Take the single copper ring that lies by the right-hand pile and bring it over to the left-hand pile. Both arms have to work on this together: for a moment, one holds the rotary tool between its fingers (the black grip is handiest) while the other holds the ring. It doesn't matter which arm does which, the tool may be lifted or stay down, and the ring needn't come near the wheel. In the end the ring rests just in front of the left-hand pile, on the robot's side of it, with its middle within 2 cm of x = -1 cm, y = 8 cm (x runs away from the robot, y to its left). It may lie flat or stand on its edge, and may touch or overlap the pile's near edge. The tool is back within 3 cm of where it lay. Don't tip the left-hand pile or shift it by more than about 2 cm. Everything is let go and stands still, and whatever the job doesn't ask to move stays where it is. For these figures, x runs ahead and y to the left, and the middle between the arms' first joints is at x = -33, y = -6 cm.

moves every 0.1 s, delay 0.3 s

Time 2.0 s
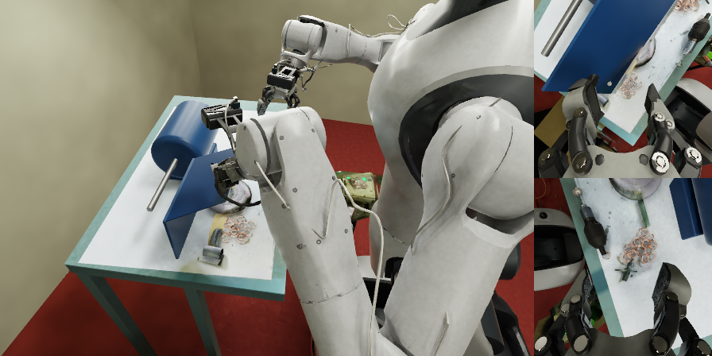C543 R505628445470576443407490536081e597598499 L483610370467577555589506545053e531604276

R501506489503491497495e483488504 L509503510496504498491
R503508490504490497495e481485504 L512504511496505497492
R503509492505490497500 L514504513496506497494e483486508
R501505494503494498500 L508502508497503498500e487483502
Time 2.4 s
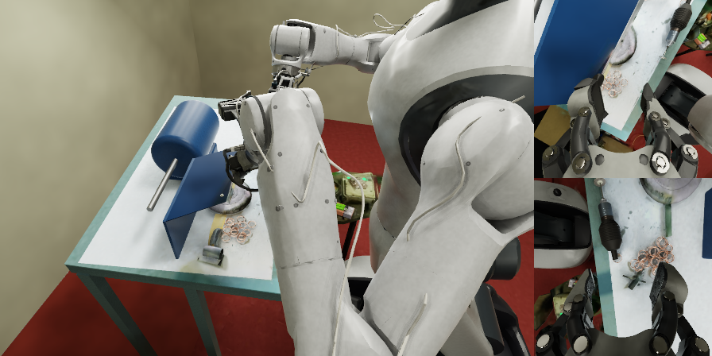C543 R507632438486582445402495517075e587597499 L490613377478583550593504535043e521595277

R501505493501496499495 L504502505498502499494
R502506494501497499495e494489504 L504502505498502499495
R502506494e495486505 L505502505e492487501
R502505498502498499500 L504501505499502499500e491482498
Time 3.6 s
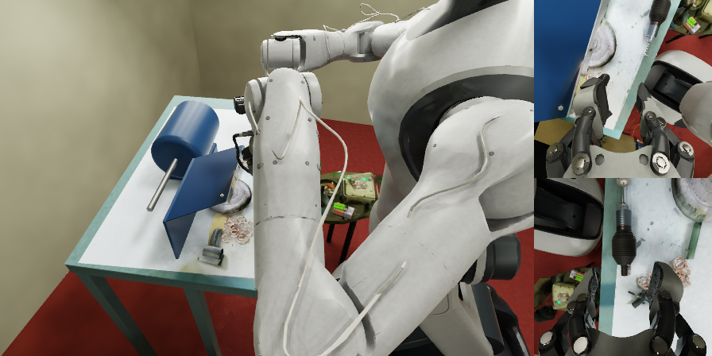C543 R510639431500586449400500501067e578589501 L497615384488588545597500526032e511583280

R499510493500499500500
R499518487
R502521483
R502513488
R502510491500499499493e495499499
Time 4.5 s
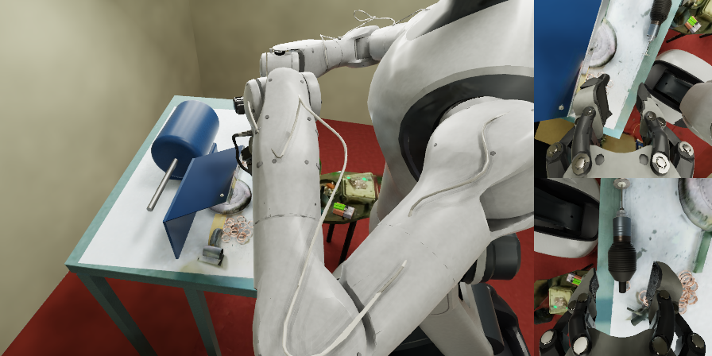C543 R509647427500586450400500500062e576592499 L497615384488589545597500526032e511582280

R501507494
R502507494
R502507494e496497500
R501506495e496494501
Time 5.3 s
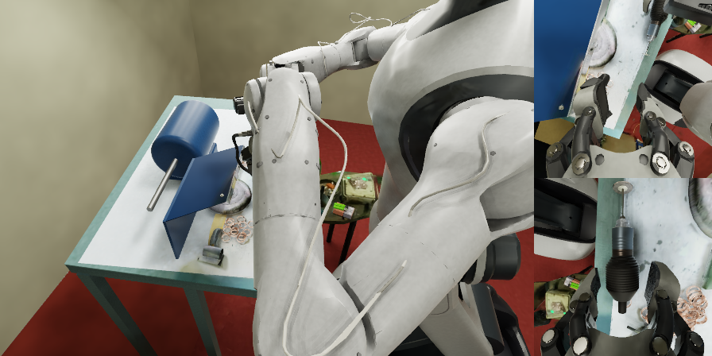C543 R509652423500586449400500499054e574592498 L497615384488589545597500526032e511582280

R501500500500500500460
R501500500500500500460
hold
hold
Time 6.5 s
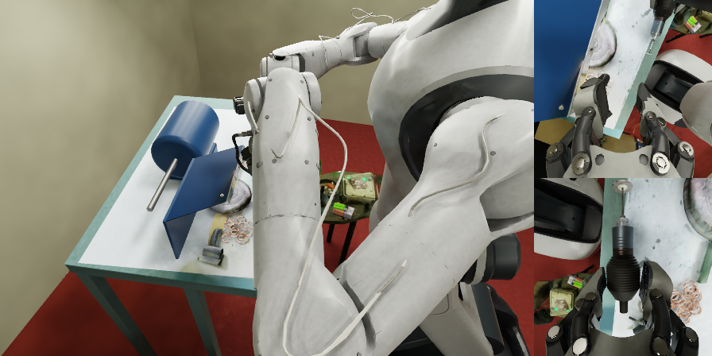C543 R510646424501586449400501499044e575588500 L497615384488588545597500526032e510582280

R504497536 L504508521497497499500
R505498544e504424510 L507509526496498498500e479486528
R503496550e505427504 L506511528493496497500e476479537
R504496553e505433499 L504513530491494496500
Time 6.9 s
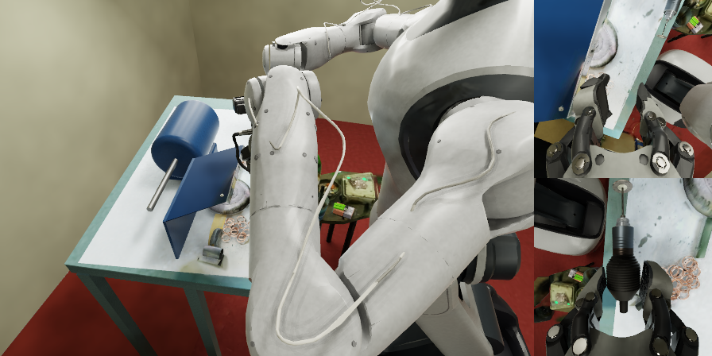C543 R512643434501585448400501498044e579578504 L497616386487589543596500528032e508579283

R503495553503502501490e505445497 L505513529491494496500
R503495552503501501490e505456495 L504513529490494497500e483479549
R502496546 L504513531489493497500e486474552
R503497537 L502512529490493498500
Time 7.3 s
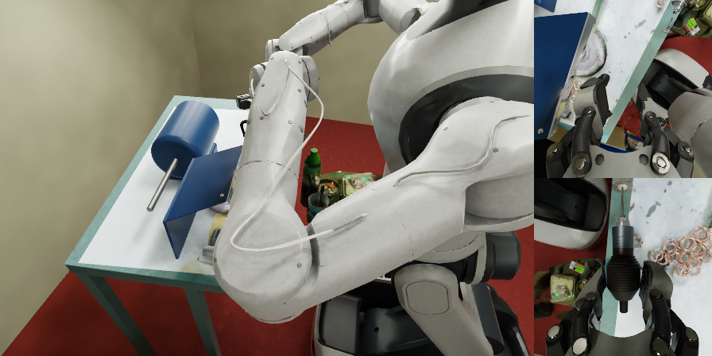C543 R514643448502585448400501498044e580557506 L500621398490594534594497535032e499576299

R504498536e501484496 L502513527490493498500
R504498538e500486496 L501515528489493497500
R503498537 L501514527490493497500e503477548
R503499536 L499513528490492498500e506475547
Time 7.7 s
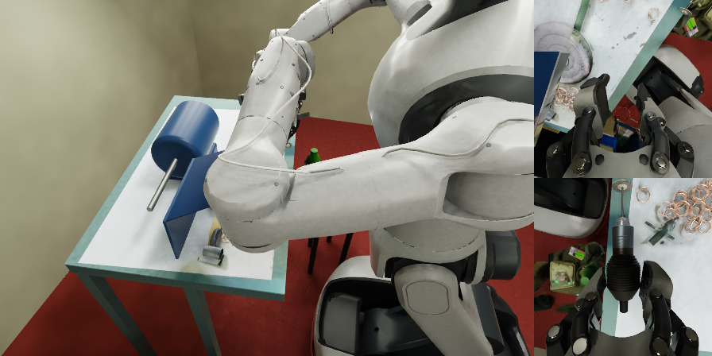C543 R517643465501586449400500499044e583546505 L504626410494598520590497544032e496571320

R504499536 L495513528490492500500
R504499535e496493497 L496513527491493499500
R502499529e491490495 L496519524494496501500
R502499525 L494522521498498503500e513492527
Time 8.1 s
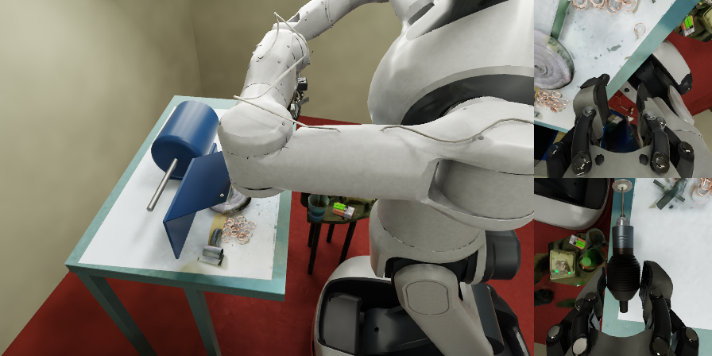C543 R519643479501586450400500498044e584544504 L507631422500600506585496553032e498567340

R501499520 L494522517499499503500e510491521
R501499516 L489517512499499504500
R500499509e486488492 L488515506499499504500
R499500503e483484490 L488515500499499503500
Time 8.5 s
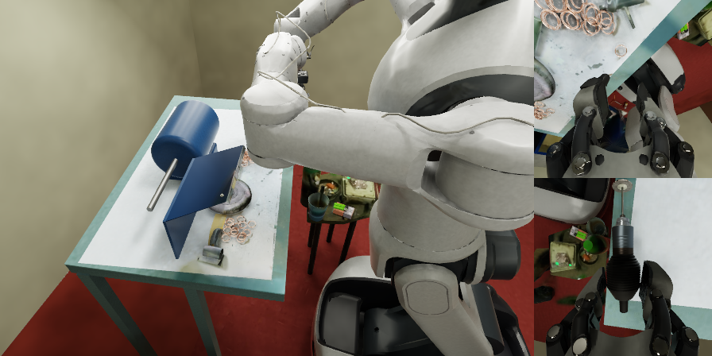C543 R520642489501586449400500499044e582541503 L511638433504600501583497556032e504567354

R500499502 L487513497500499504500e500490501
R499498501 L486511497500498504500e499487501
R499498500e488490492 L484507496499499505500
R499499500e485488490 L485507497499499504500
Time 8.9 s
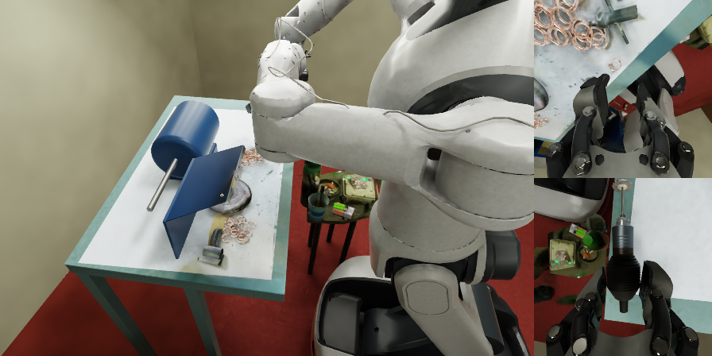C543 R521643492500586449400500499044e578538501 L511644436504600500583497556032e507568359

R501500502 L486507497500499504500
L486508497500499504500
L486506496500499503500
Re488492492 L486503497499499503500e499489501
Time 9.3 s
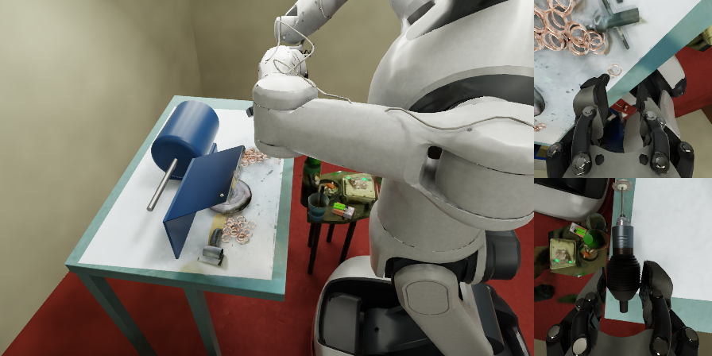C543 R521642493501587450400500499044e575536499 L511647437503600500583497556032e507567359

Re488493492 L485501497499498504500e499488501
R502500502 L483499497500499505500
L484499496500499504500
L485499496500499504500
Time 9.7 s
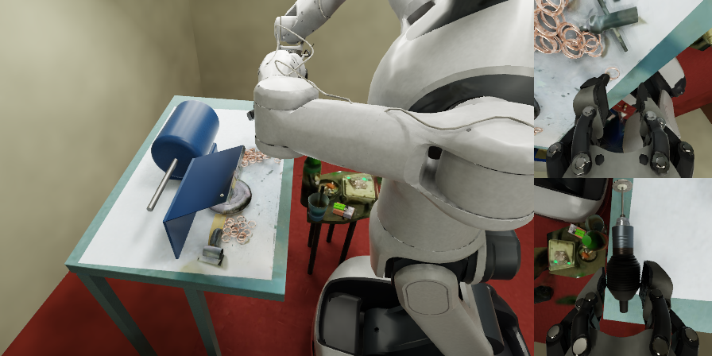C543 R520642492500586449400499499044e574534498 L512650437504600500583497556032e507567360

L489500497500499503500
L494500498
L497500499
hold
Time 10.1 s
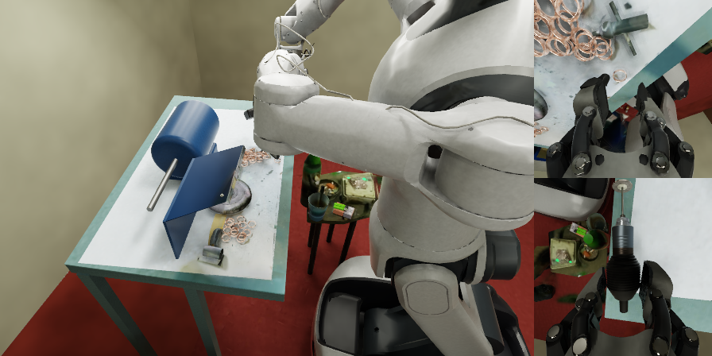C543 R521642493501586450400500499044e573534497 L509649436501600500583499556032e507566360

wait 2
L500503500
L500506499
L501507499
L501507499
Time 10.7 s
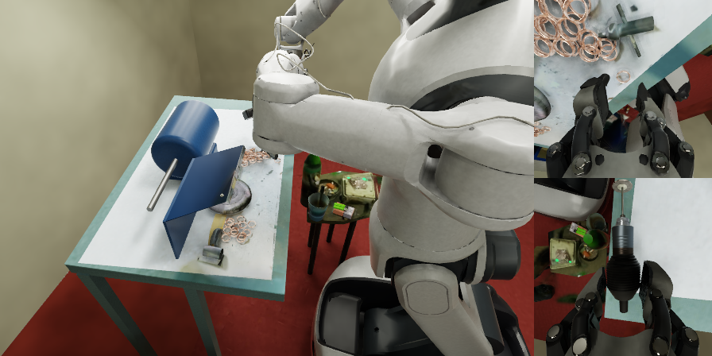C543 R520642493500586450400500499044e572533497 L508649436500600500582500557032e507565360

L501507500
L501507500
L501507500
L500508500
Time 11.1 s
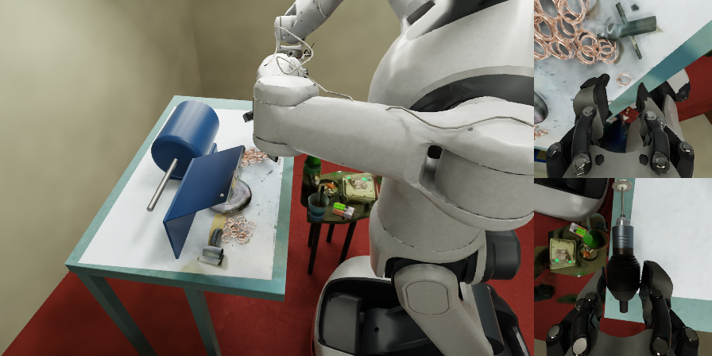C543 R520642493500586450400500499044e572533497 L508652435500600500582500557032e507567360

L500508500
L501506500
L501505501e502498503
L501504501e502498503
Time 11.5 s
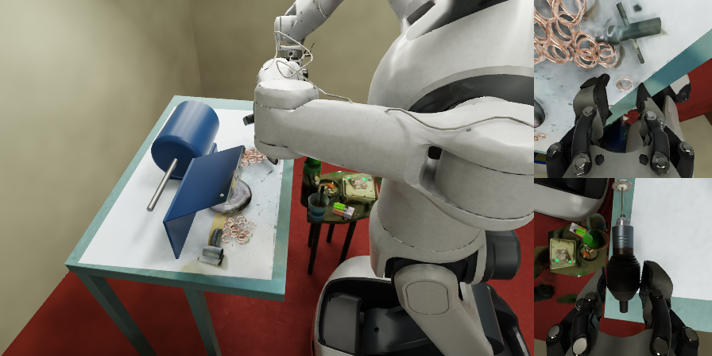C543 R520642493500586450400500499044e572533497 L508654435500600500582500557032e507568360

L500504500
L500500500
hold
hold
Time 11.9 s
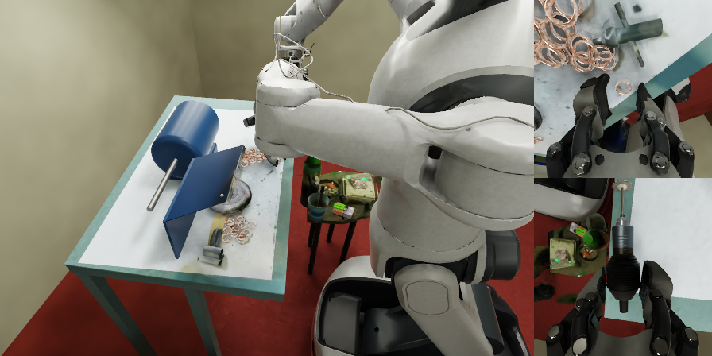C543 R520642493500586450400500499044e572533497 L508656435500600500582500557032e508568360

hold
L500500500500500500468
L500500500500500500468
L500501500500500500480
L500501500500500500484
L500500500500500500484
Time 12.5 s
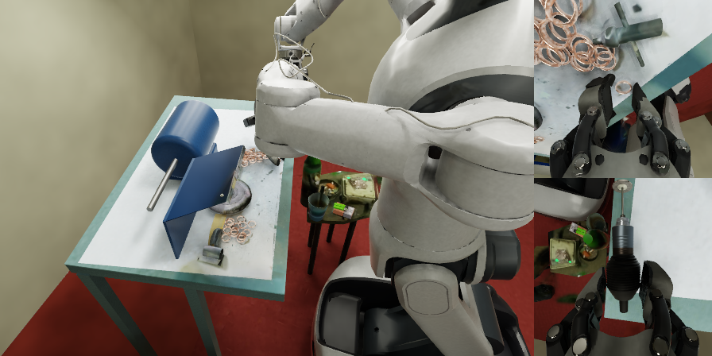C543 R520642493500586450400500499044e572533497 L508656435500600500582500557018e508568360

L500500500500500500484
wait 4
L502486498500503500490
L504472496500507500490
L500469485500513501490
Re490496494 L497474475500517502490
Re489495492 L496485480500510502490
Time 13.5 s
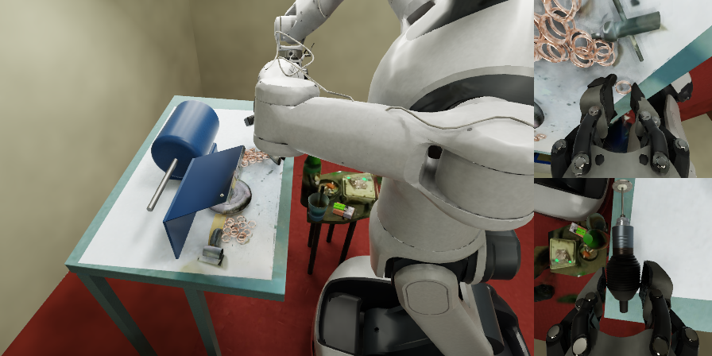C543 R520642493500586450400500499044e572533497 L509653435500600499584500554016e507566359

R500502487 L495493478500510501490
R496501472 L494498470500515501490
R495498475 L493499475500511502490
R495498475 L495499478500509501490
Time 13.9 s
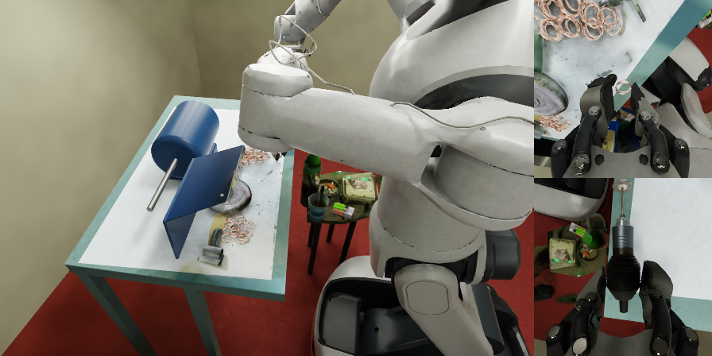C543 R520642492500587450400500499044e570532495 L508645427498600500593502538016e502558352

R494499470e489489488 L496499476500512501490e494484481
R494498465e487488486 L493499474499511502490e495483480
R494499467 L494499473499512502490
R494500465 L494499472500513501490
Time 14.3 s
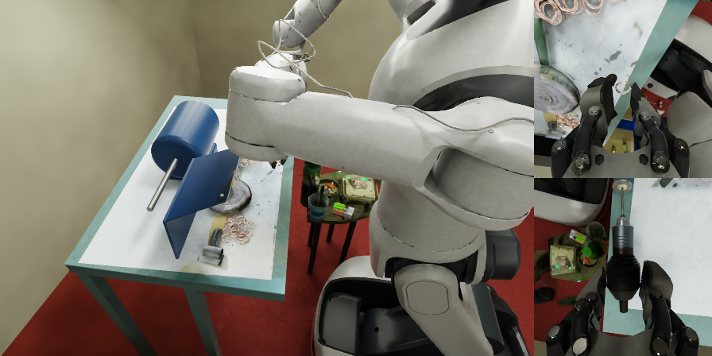C543 R519643482500587450400500500044e569530494 L506645417497600501598503521016e498555343

R494499465 L494499473500511501490
R494499465 L493499474500511502490
R493499464 L494499473500513502490
R494500466 L494499473499512501490
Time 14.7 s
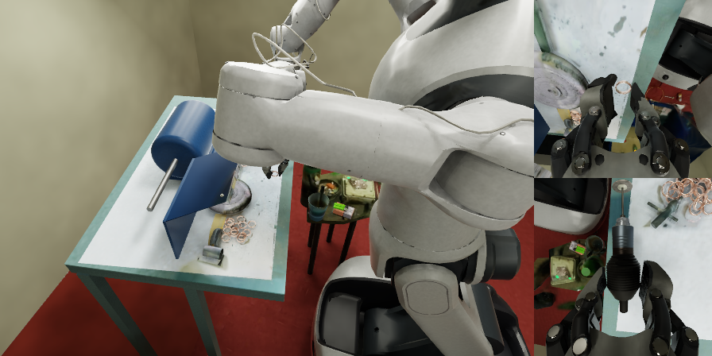C543 R517642468501586450400500499044e566526489 L504645407495600501600505503016e496550334

R495501467 L493499470499507501490
R495501466 L492499466500503501490
R495501466 L492500464
R495502467 L492500464
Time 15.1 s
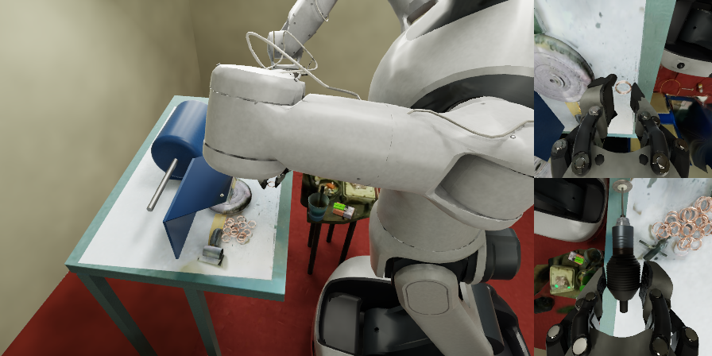C543 R514642454500586450400500499044e562524485 L502644396494600501599506487016e495547324

R495502467 L492499464e504503461
R495502466e488501490 L492499463e506504459
R497502479e493502495 L496500477
R497506479 L496505478
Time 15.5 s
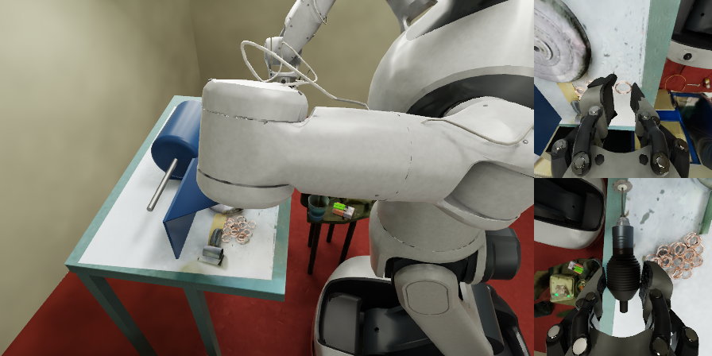C543 R512642441500586450400500499044e558522480 L499644382493600501599507484016e496545312

R496510477 L495508475
R498510474 L495509472
R498509480 L496507479
R498511489 L497509488
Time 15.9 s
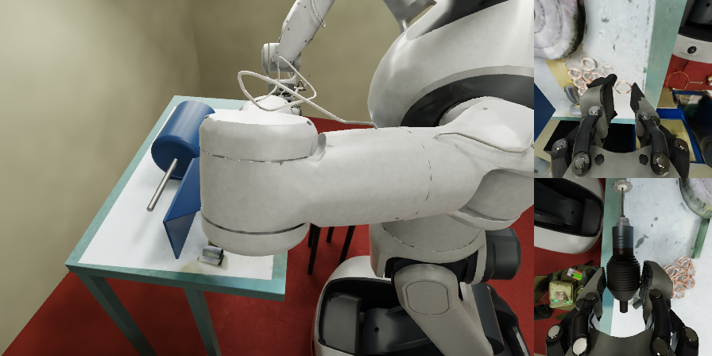C543 R510642431500586450400499499044e554523478 L496646372493600502599507484016e498547301

R499514496e492510500 L499511495e500510496
R499514499e493511502 L501512498e499511498
R499511499 L500510499
R498510499 L499508500
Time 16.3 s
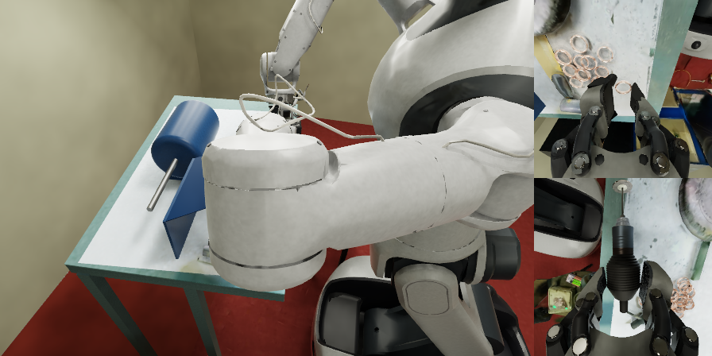C543 R510646424501586450400500498044e550525474 L495649365493600502599507485016e500548294

R498510500 L500507500
R499509500 L500507499
R499509500 L500507499
R499508500 L500506499
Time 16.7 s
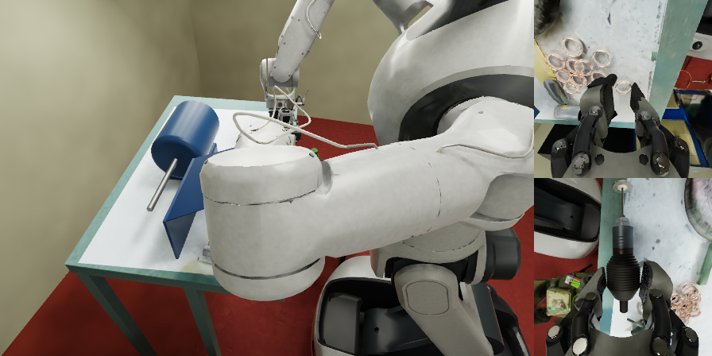C543 R510649424501586450400500498044e548528475 L495653364493600502599507485016e499551294

R499505500 L500503500
R499503500
R498502500
R498502500
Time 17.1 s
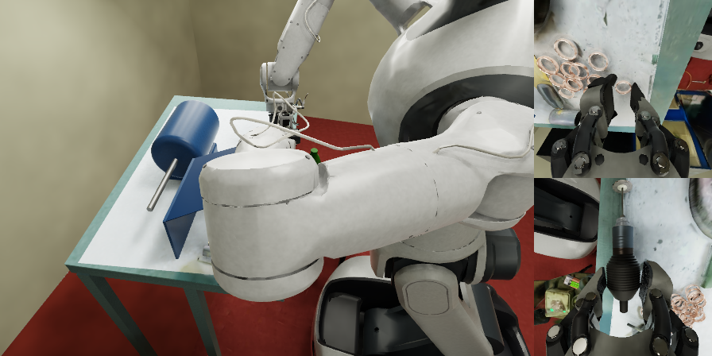C543 R510651423501586450400500498044e547529475 L495655364493600502599507485016e499552294

R499503501
R500502501
hold
hold
hold
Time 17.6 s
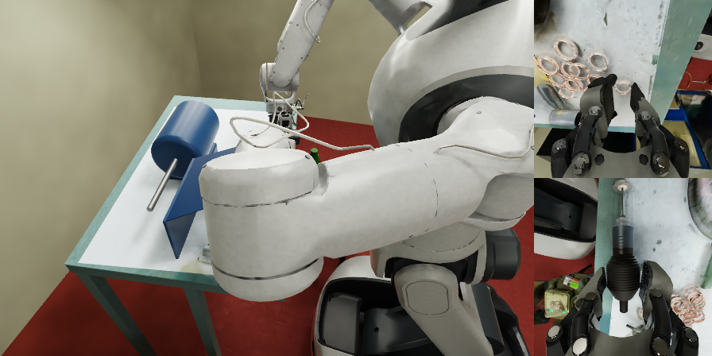C543 R509652423500586450400500499044e546529475 L495655364493600502599507485016e499552295

hold
R500500500500500500517 L499500500500501500514
R500500500500500500517 L499500500500501500512
R500500500500500500515 L500500500500500500510
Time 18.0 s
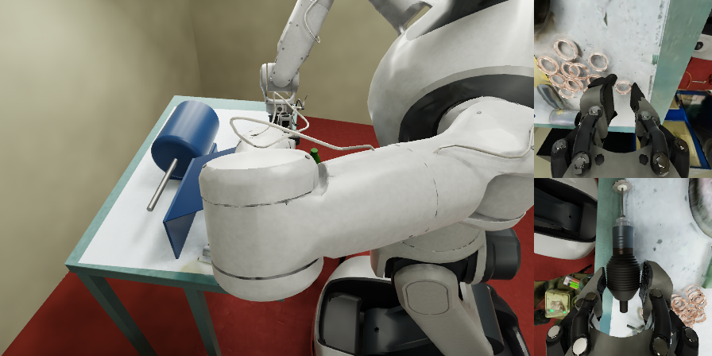C543 R509652423500586450400500499044e546529475 L495655364493600502599507485016e499552295

hold
hold
hold
hold
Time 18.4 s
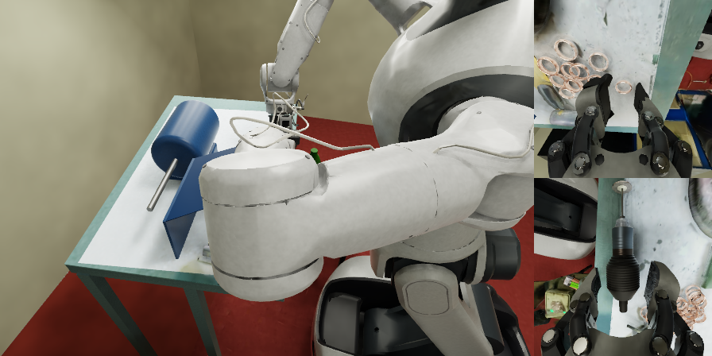C543 R509652423500586450400500499059e547529475 L495656364493600502598507484026e499552294

R500490507 L501487500
R500479513 L502474499
R498467519 L500462495
R498462522 L501456491
R497465520e529484514 L500460488
R498469517e525489513 L500466488e514490477
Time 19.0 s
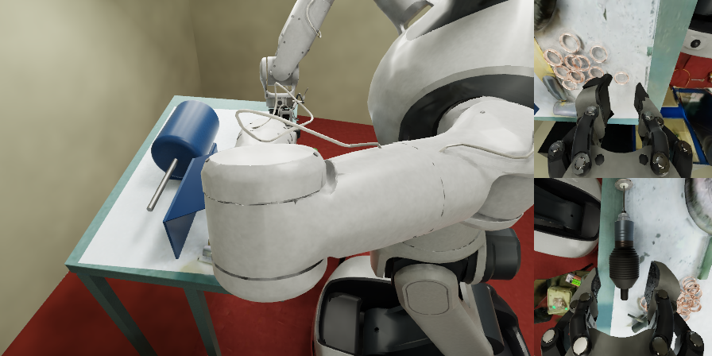C543 R510647426501586450400501499059e550526476 L496649363494600501599506484027e500549292

R499482509 L499481493
R498493503 L499493499
hold
hold
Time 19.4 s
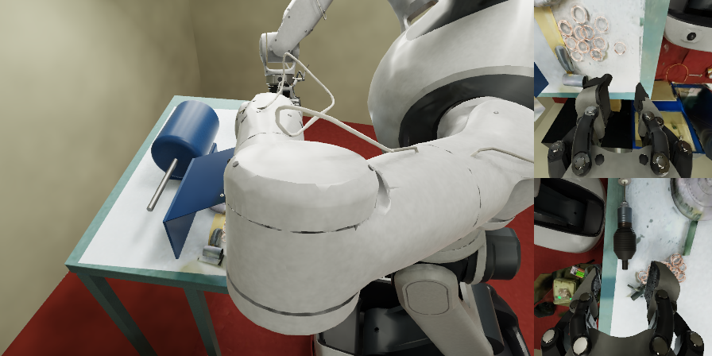C543 R509634433501587450400500499059e559520480 L497635359494600501598507484027e505544285

hold
hold
hold
hold
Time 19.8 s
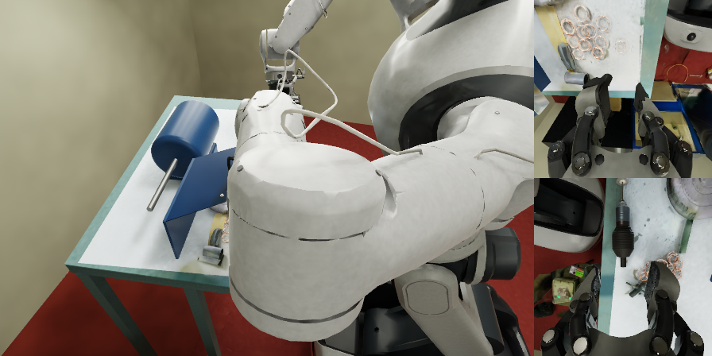C543 R509634434500587450400500499059e560520480 L497634359493600502598507484027e505543284

hold
hold
hold
hold
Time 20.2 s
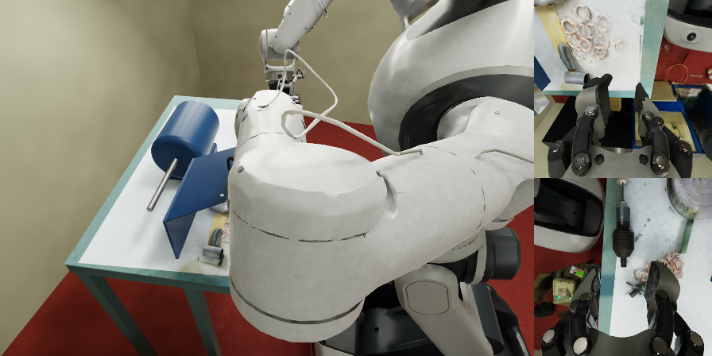C543 R509634434500586450400500499059e560520480 L496634358493600502598507484027e506543284

hold
hold
hold
hold
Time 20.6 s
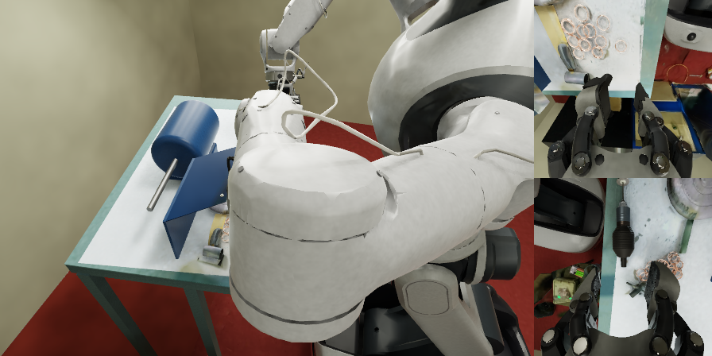C543 R509634434500586450400500499059e560520480 L496634358493600502598507484027e506543284

done
